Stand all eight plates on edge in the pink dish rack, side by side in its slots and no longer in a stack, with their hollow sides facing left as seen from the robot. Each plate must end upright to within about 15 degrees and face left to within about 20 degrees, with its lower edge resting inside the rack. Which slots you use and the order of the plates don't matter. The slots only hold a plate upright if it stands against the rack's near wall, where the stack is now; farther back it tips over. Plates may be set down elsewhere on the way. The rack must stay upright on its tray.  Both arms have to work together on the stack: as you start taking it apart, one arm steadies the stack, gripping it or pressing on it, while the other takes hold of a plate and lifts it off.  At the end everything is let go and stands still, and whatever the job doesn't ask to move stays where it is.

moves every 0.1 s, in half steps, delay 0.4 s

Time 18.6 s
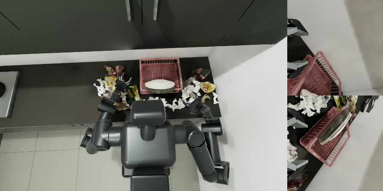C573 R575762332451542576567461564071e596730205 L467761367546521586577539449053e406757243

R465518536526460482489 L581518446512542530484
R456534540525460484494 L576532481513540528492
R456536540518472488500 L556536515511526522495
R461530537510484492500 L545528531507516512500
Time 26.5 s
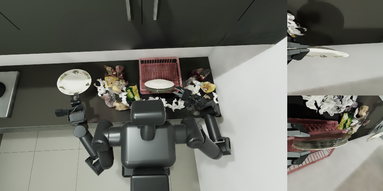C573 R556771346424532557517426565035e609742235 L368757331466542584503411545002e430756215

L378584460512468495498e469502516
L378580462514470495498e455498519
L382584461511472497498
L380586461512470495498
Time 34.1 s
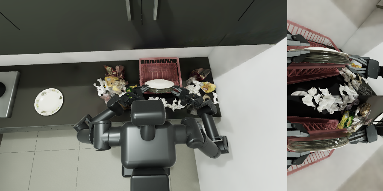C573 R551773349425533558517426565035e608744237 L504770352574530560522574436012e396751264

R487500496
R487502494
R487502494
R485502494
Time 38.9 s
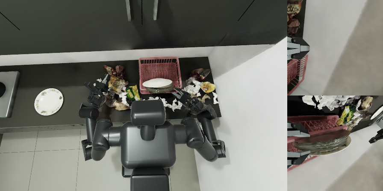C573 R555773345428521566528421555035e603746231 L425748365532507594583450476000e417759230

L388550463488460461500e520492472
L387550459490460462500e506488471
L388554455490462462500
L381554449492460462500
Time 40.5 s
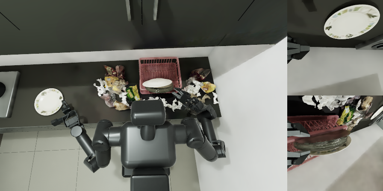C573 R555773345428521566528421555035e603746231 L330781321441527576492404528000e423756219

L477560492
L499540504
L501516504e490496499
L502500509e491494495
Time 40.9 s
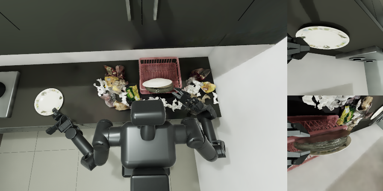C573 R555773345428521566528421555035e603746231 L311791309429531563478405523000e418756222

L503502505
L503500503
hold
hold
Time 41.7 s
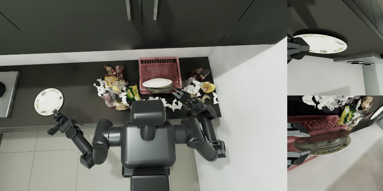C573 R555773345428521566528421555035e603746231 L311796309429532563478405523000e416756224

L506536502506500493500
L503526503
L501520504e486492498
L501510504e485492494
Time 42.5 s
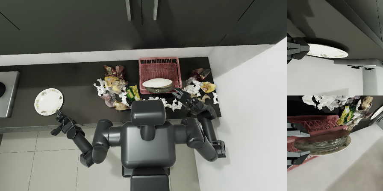C573 R555773345428521566528421555035e603746231 L312804310431531565473405517000e415757226

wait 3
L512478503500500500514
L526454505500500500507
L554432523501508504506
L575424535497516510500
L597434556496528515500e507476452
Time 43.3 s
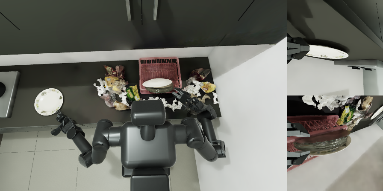C573 R555773345428521566528421555035e603746231 L313803310431532565473405517002e416756224

L608446567494536521500e490468454
L614456575490540522500
L614454575492540523500
L616452576494540523500
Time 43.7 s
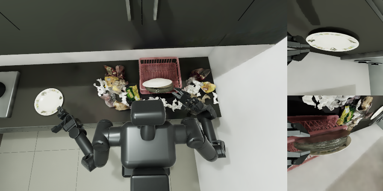C573 R555773345428521566528421555035e603746231 L326789317436528572481404520006e419754218

L617452574495542526500
L620454570496542530505e463474492
L621454564497544534505e459476497
L621460558499544535500
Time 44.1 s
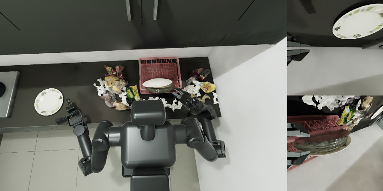C573 R555773345428521566528421555035e603746231 L349779332454523586504404528006e416750212

L614462552503542536500
L610466547504540538500
L609468542504540538500
L604470537504540538500
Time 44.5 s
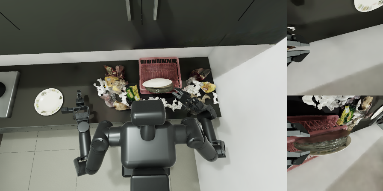C573 R555773345428521566528421555035e603746231 L372770346477517596535409524010e410746212

L602470536506540539500
L601470534508540539500
L603470533508540539500e469498537
L602472528510538540500e473500538
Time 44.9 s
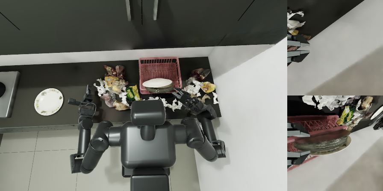C573 R555773345428521566528421555035e603746231 L394764354501511599563423508010e403743215

L601470524512536539500
L603476516514534541500
L605480510513534543500
L607484503515532544500
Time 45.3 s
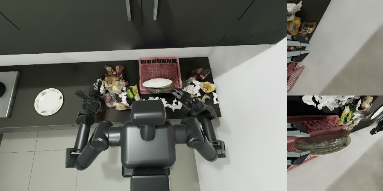C573 R555773345428521566528421555035e603746231 L414759360525510596582445484010e396741221

L608484499517532544500
L608490490517530542500
L608492486519528543500e484500541
L608498476521526543500e491504539
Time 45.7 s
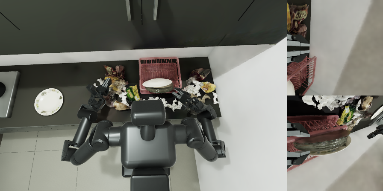C573 R555773345428521566528421555035e603746231 L435755362544512589588474460010e390740229

L609498472524526542500
L610502470524526542500
L608502470525526544500
L604506468525526544500
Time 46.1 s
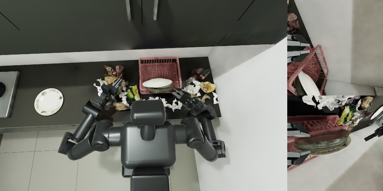C573 R555773345428521566528421555035e603746231 L456755359556517581581508442010e386739238

L600510467524524542500
L591524469522524539500
L585532469523524537500
L562532478519518530500
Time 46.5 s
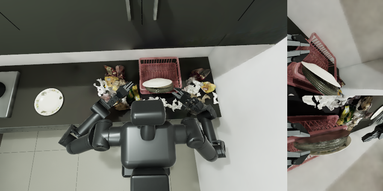C573 R555773345428521566528421555035e603746231 L477757352563524574562543434010e385740247

L546528484513514522500
L522516494505506512500
L506504500
L499498504
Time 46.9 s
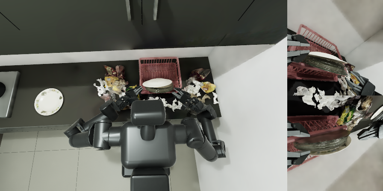C573 R555773345428521566528421555035e603746231 L493764346567530568537566435010e387744256

L499498504
L499498504
L499498504
hold
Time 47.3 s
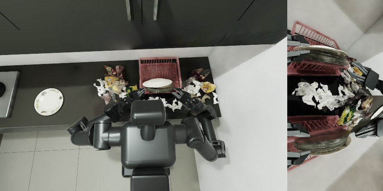C573 R555773345428521566528421555035e603746231 L496766345567532567532569435010e389745259

hold
L507504519504504501500
L518508534504506501500
L519510536
L521506529502502499500
L521508520
L522510518
L511510511499500502489
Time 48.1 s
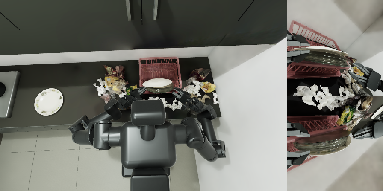C573 R555773345428521566528421555035e603746231 L498767350568531566530571436010e392747262

L503510505499500502489
hold
hold
hold
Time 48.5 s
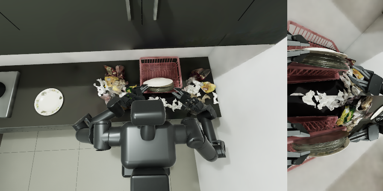C573 R555773345428521566528421555035e603746231 L502768353569530566529571436005e395750265

hold
hold
hold
hold
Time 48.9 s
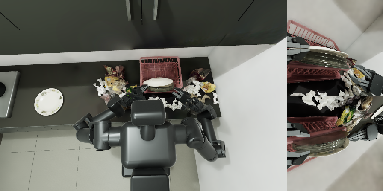C573 R555773345428521566528421555035e603746231 L502768353569530566529571436003e396750265

hold
L500502500498500499515
L501504498498500499515
L502502501500500500512
L507502504
L509502507
L508502508
L505500505500500500484
L504498501500500500484
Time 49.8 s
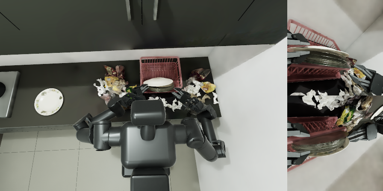C573 R555773345428521566528421555035e603746231 L503769354569531566529571436016e396750266

L502498501500500500492
hold
hold
hold
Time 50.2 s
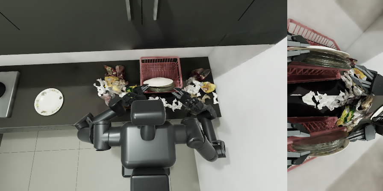C573 R555773345428521566528421555035e603746231 L504769355569531566529571436002e397751267

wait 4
L500474506
L499450512
R514498502493510504500 L481414524498498485498
R526494505487520511500 L464388532495496472498
R542490505474534518500 L436386536490490462498
R554488509467544522500 L423396533486486455498
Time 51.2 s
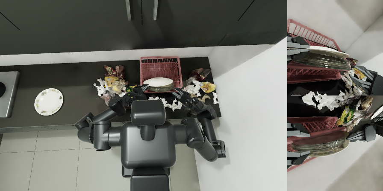C573 R555773345428521566528421555035e602746230 L503766356568532565529570435002e397751267

R547494517464550525506 L405428530482480453498
R536504527463552527506 L398456524477478454498
R523508535463550527506 L392488516474476458498
R516510546463550527500 L388504515473472462498
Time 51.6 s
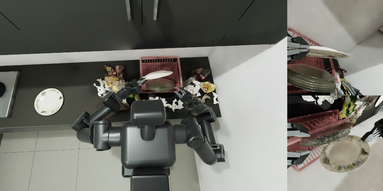C573 R563772348442525577550436558035e598746224 L494745362572520566549554431002e395750264

R510506553465552528500 L385518512469472462498
R510504555468552526500 L385518510469472460498
R507502556470548527500 L384520507473470462498e539520434
R507506558470546527500e453556634 L385522504476470460498e546520440
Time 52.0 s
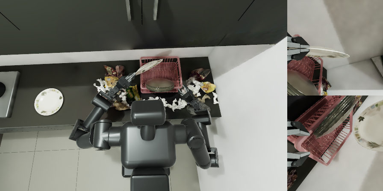C573 R571776354468542585580465548041e589751223 L473740366565511575572522434002e395751252

R501518563478534519500e466536617 L385524497476470458498
R498522568489520511500 L383526495478468459498
R495532557494508507500 L383526489480466459498
R500500500500500500500 L500500500500500500498
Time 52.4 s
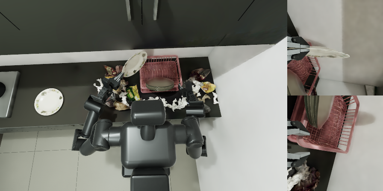C573 R575781363490560579598491519042e580761238 L451743367553509584584487448002e401753240

R500500500 L500500500500500500498
R501504504 L501490496499500489498
L473502499497492495498
hold
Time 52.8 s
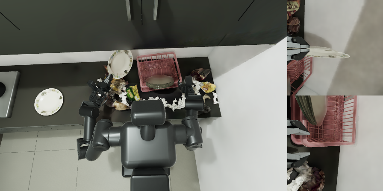C573 R575780367492562578599494515043e577764248 L434749367540511591588467465002e407755232

hold
hold
hold
R500480500 L479504494500492492498
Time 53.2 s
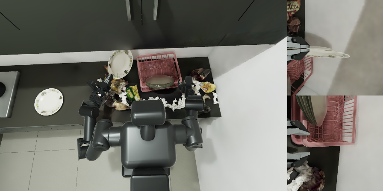C573 R575781368492562578599494515043e577764248 L435747366541510591586463465002e408756232

R501462498 L458510488498486483498
R499458520498498501500 L425526477493474471498
R496470538495496503500 L402534471491466464498
R493484556496496505500 L389542467490462462498
R491500562495496505500 L385542466488462459498
R493514556495496505500e517488559 L383540466489460458498e520490466
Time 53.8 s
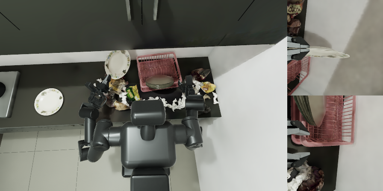C573 R575777368492564577599495514043e578764253 L427749364533506594584452474002e413756228

R492516552e517488544 L383540466490460460498e506486471
R499524541498500499500 L386546460490462462498
R494528536 L384544460490462460498
R495532532 L378542454494460461498e502492484
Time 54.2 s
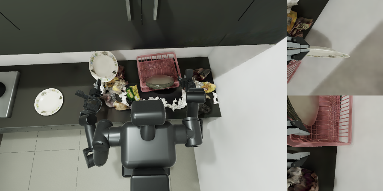C573 R573776379487566574598499518043e580763265 L404756358508507599569427499002e421757221

R496532530 L373540450496458462498e492488485
R494532529 L375548443495460465498
R492530529 L374546438498462468498
R495520517500498500467 L374542432502460471498e491492493
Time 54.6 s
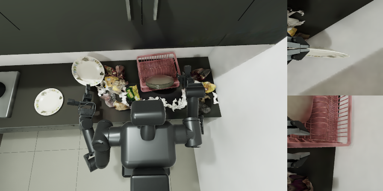C573 R572782387488566574598499518043e581762271 L381764350483513598542411519002e424756218

R496506505500498500467e513494504 L375540428503460476498e483490493
R500500500498500499477 L381544426501464480498
R501500498498500499493 L381544421503464482498
R500500500500500500493 L379540421505464483498
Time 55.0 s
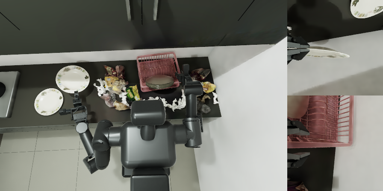C573 R571787392487566574598499518033e580762273 L355773338460521589511405528002e424755216

R500500500500500500493 L381540421505464481498e472496511
R501500490 L389544430505466483498e465494515
R503500480500504500490 L397546436504468487498
R503500474 L437556464502482492498
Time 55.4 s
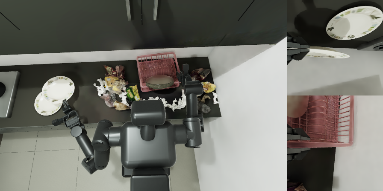C573 R571787392488567573598499518018e581762273 L331782322442527577490404526002e421754217

R503500474499506502490e507502475 L474558491502494499498
R503500474e509502475 L498536506
R507500473500504500490 L500512506
R507500473500506500490 L500496506e486488492
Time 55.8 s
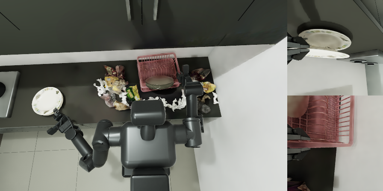C573 R572787389489567574599498516018e581762271 L312793308430532564475405520002e417755220

R506500472500506500490 L501496504e482486489
R506500472500506500490 L501498502
R506500472e507500475 L501496504
R505500474500504500490e509498475 L498496501
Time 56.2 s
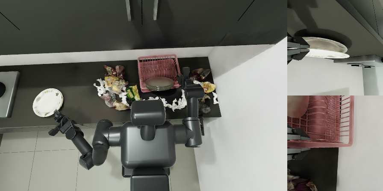C573 R573787384491567574599499513018e581763266 L312798309430532564474405519002e415755222

R507500475499504498490
R507500473499506498490
R507500473500506500490 Le488488491
R505500483 Le488490491
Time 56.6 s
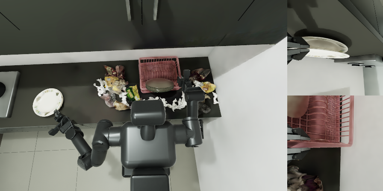C573 R573787380493566574600499510018e580764262 L312798309431532564475405520002e414754221

R502500492e508498492
Re511496497
hold
hold
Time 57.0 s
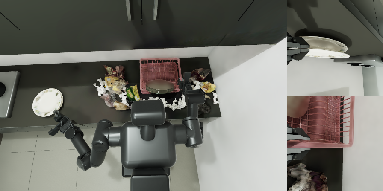C573 R574787375496567574600499507018e580764258 L311797309430532564475405520002e413753221

hold
hold
hold
L503522503
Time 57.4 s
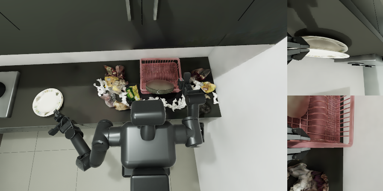C573 R574787375496567574600499506018e581764257 L312797309430532564475405520002e413753220

L506542508
L507546506
L503530505
L499514502
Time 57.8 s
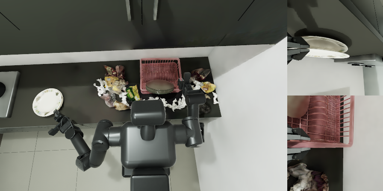C573 R574787375496567574600499507018e581763257 L312798309430531565475405519002e412753221

L499508502
L500506500
L500506500
L501506498
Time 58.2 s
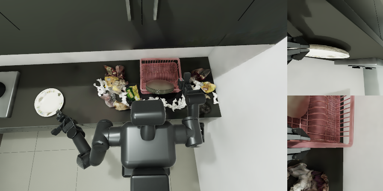C573 R574787375496567574600499507018e581763257 L312804310430531565475405519002e412754223

L502506499
L502504499
L501504498
L501504498
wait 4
R502500501500500500527 L502504499501500498514
R502500501500500500527 L502506499501500498510
R499500502500500500522 L519494483500498500507
R496502501500500500506 L536480468
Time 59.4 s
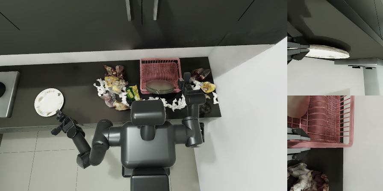C573 R574787375496567574600499507018e581763257 L312804310430531565475405519002e412754223

R497484487502498501500 L564462493498512508500
R497464474502496501500e526490482 L582446527496522513500e515472444
R501452467502494499500e531488477 L597434564497532518500e500470454
R510450465504496495500 L604432581495538519500
